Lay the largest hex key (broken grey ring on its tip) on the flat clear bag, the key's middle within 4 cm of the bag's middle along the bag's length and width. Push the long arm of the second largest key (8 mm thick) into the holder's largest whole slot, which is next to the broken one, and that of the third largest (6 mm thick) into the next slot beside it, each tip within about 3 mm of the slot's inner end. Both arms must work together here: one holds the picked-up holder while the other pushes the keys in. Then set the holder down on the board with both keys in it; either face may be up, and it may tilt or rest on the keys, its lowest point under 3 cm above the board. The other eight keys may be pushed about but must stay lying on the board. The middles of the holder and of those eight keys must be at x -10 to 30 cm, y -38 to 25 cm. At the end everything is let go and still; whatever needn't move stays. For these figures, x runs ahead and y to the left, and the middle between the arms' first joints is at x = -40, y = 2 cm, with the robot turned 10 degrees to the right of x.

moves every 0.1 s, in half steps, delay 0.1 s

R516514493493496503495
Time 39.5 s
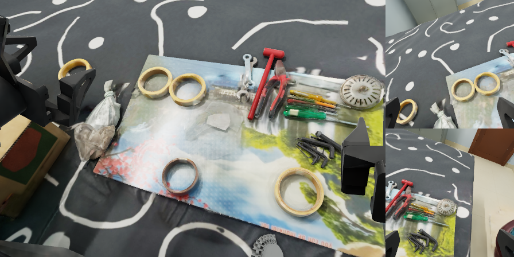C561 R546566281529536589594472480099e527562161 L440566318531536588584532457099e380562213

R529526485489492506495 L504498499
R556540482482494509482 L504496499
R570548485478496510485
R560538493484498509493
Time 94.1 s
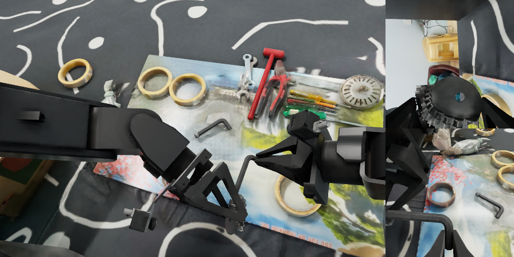C561 R509603287416547526532504595008e558535216 L499601264570540440467592523066e416525285

R507506497 L503490505499498494490
R507510495499500494493 L502496511
R507510493497498493493 L498502510500498502490
R503502496500498498493 L496506509
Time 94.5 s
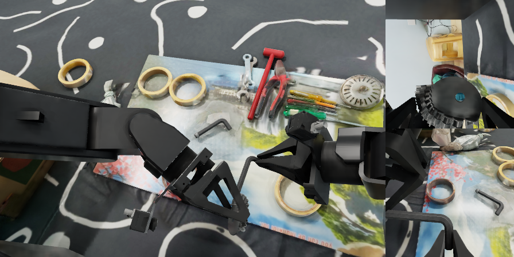C561 R510604286417550526532504595008e558535217 L500599264571537440470593522066e415525285

R502498500502500500493 L495506507
L497506507
L497504506
R504500499 L497504506
R504498499 L497504504
R504500499 L497504506
R506500499 L497504504
R506500499 L497502504
R506500499 L497502504
R504500499 L497502504
R504500499 L497504506
L497504506
L497502504
L497502504
R501498506504502501493 L494504497499502504490
R502498513506504501493 L490504490499506506490
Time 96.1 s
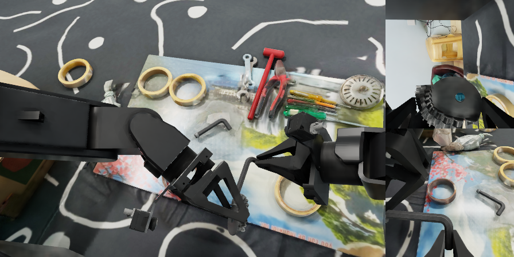C561 R509604286417549526532504595008e558535217 L500599264570538439469593522066e415525285

R499500504 L487508492499504506490
R501502496498500500493 L487514495499502508490
R498502491 L489514496498502510490
R499504494498498502493 L490514498500500510490
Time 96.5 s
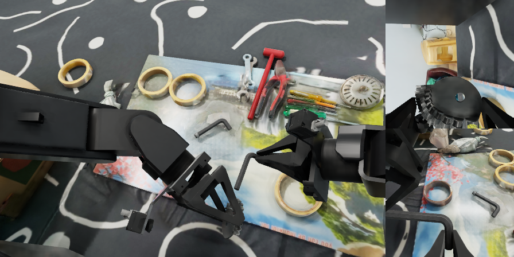C561 R509604288417549528533502595008e558535216 L497602263567541438465591522066e416525285

R497502493 L494508499
R503508493494498497493 L502496500
R504508489494498497493 L506492503501500496490
R503506494 L506492503
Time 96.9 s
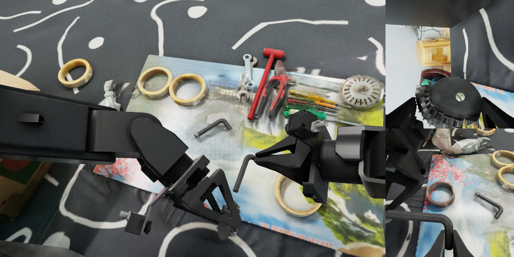C561 R509603287416548526531503595008e558536216 L496604263566543438461590522066e416525284

R501506496 L504496503
R503504496 L504498503
R503504496 L502498502
R503504496 L502498502
R503504496 L502498502
R503504496 L502498502
R500504498
R501504496
hold
R502502498 L502498502
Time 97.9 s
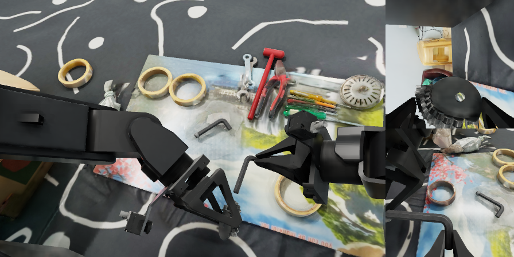C561 R509603286416549526531503595008e558536216 L497603263566543438462590522066e416525285

R500504498 L502498502
R500504498
R500502498 L504498501
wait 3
R501504496498498498493 L500498500500498500490
R499504494496498497493 L500498500500498498490
R500504492 L502496500500498498490
R499500494498498500493 L502498500500496498490
hold
